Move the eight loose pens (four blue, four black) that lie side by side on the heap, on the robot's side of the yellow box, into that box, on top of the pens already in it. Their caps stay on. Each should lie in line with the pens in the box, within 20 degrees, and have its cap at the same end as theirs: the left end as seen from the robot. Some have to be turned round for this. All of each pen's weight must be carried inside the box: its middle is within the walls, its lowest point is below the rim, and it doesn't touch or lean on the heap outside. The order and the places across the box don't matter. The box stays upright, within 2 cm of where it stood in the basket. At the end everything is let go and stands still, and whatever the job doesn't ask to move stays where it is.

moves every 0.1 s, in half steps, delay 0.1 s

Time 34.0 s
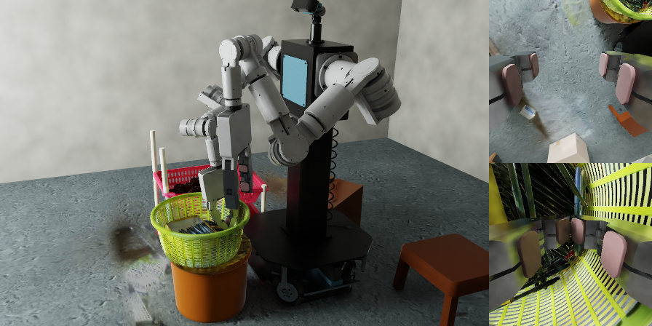C520 R483728691513599508586484549016e481617764 L497646586506600501539497592102e535603576

R503506503e502502501
R506518507500498500500e504510506
R508520507e504510506
R507510505e503506503
hold
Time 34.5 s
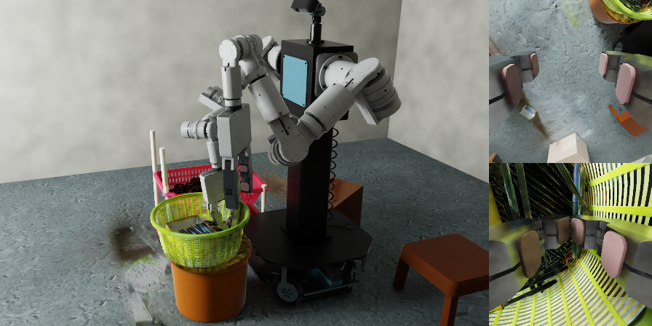C520 R484731692513599508585485550016e482619764 L497646586506600501539497592102e535603576

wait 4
R500502500e500500500
R500504500e500500500
Re500500500
Re500500500
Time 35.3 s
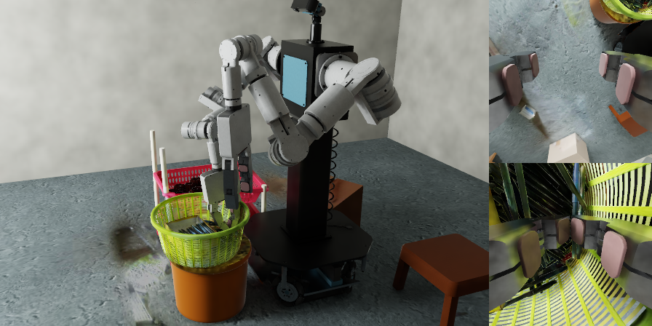C520 R484731692514599507585485550016e482619765 L497646586506600501539497592102e535603576

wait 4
R502502494
R503500491
R504500482499498502500
R503500474496498505500
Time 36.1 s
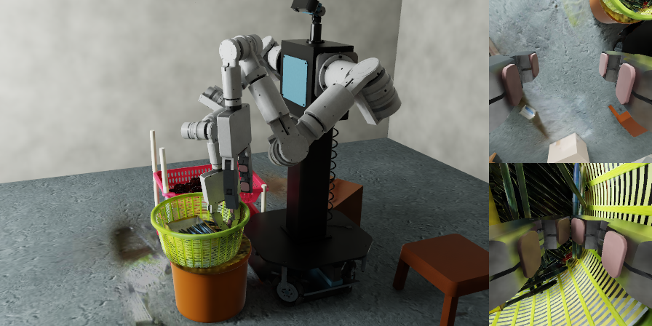C520 R484731691513599508585485550016e482618764 L497646586506600501539497592102e535603576

R503498474
R505500474497502503500
R506500472496500505500
R505500476
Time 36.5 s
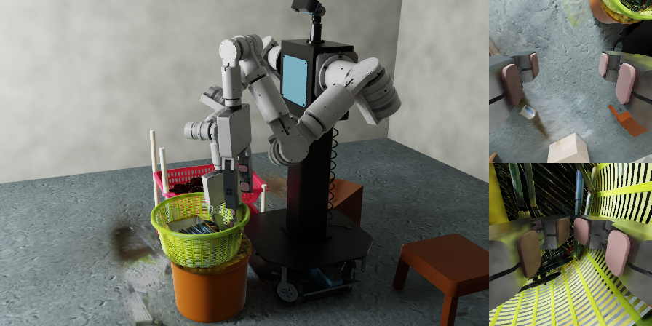C520 R485731686510599506585489551016e484617761 L497646586506600501539497592102e535603576

R505500474499500504500
R504498472498502506500
R500500500500500500500
R500500500500500500500
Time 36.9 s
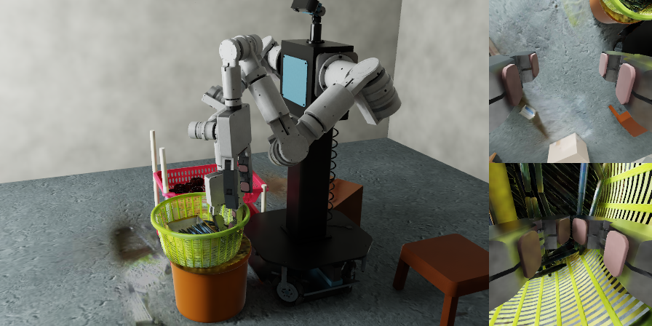C520 R486731681507600504585491551017e486616759 L497646586506600501539497592102e535603576

R492502504
R499498504
R500500506
hold
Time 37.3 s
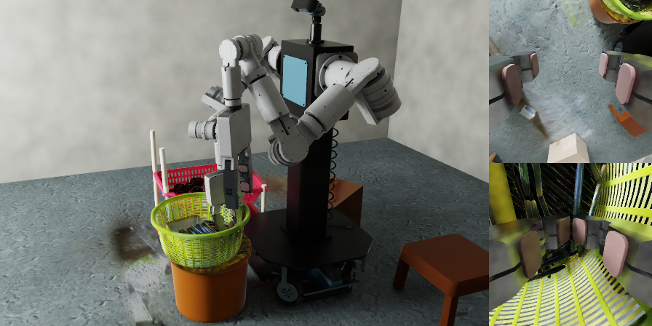C520 R485731682507600504586492551017e486617760 L497646586506600501539497592102e535603576

hold
R501492498
R500484500
R481448516495500509500
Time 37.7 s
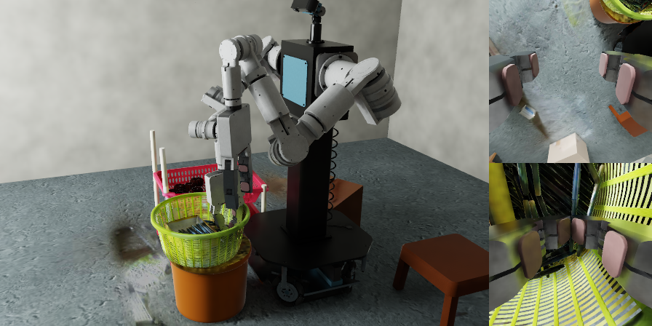C520 R485730683507600504586492551016e485617761 L497646586506600501539497592102e535603576

R460414534490500515500
R469448527494498511500
R488488508
hold
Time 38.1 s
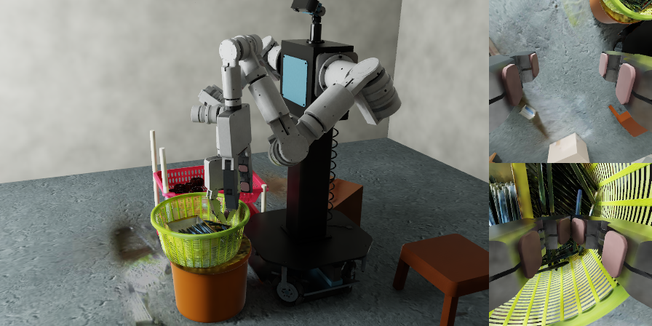C520 R480718687500600500586500551016e479620768 L497646586506600501539497592102e535603576

hold
R501514498e504506501
R501540498e511516504
R500544500e513518505
R501522503e505510504
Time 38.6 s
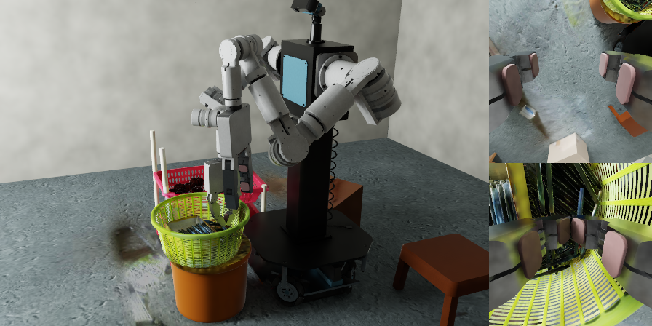C520 R480723687500600500586500551016e480621769 L497646586506600501539497592102e535603576

R502504501
hold
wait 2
R507506492500504500500e507500494
R520518475500510500500e518498479
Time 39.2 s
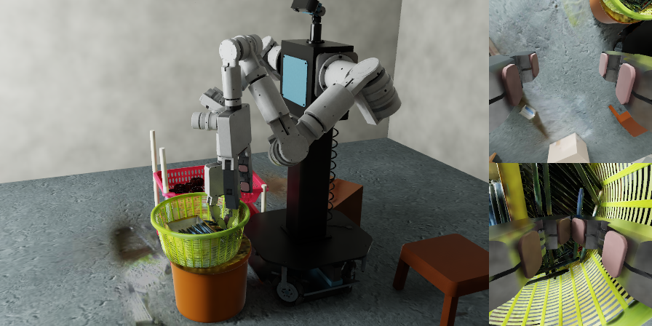C520 R480725687500600500586500551016e481622768 L497646586506600501539497592102e535603576

R524518470500510500500e522496474
R514508484e513498488
R503502497
hold
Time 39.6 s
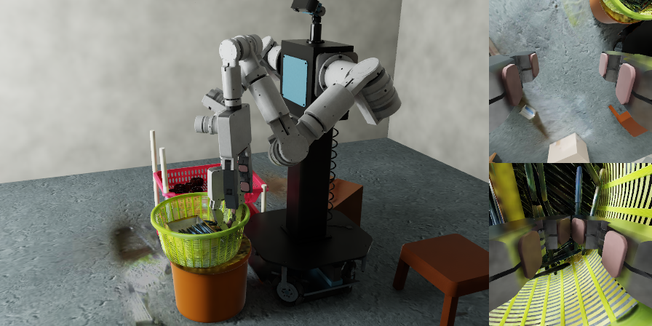C520 R483728683500600500589500547016e485621765 L497646586506600501539497592102e535603576

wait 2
R503506499e501504503
R504518500500502500500e506508502
R504520501e505508504
R502510501e501504503
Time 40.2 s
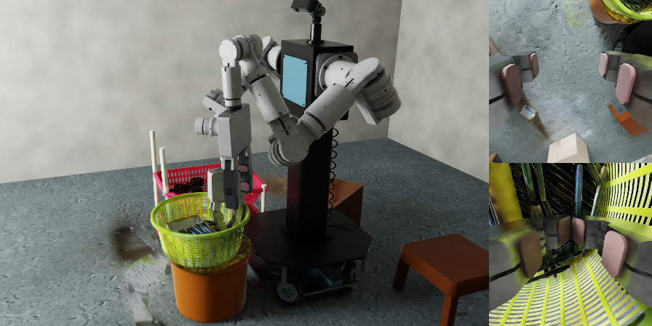C520 R483730683500600500589500546016e485622765 L497646586506600501539497592102e535603576

hold
hold
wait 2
R498502506
R497502509
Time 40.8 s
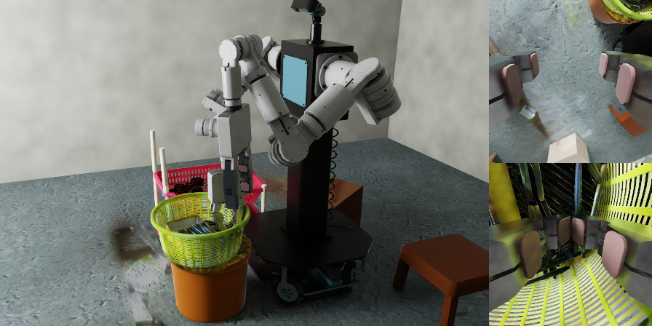C520 R484730683500600500589500546016e485622765 L497646586506600501539497592102e535603576

R488502515
R480502518499502502500
R482502515
R481502516
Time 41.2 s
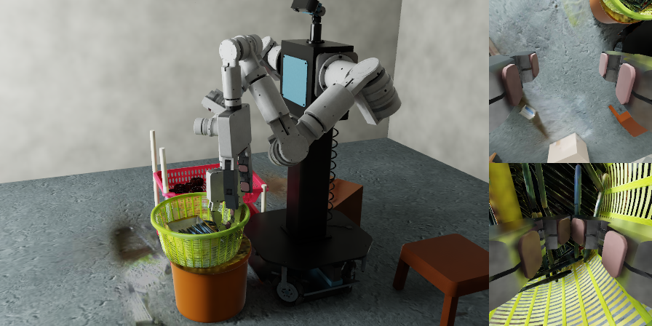C520 R481730685500600499589501545016e484624768 L497646586506600501539497592102e535603576

R479500518
R481500516
R481500516
R479500518499500502500
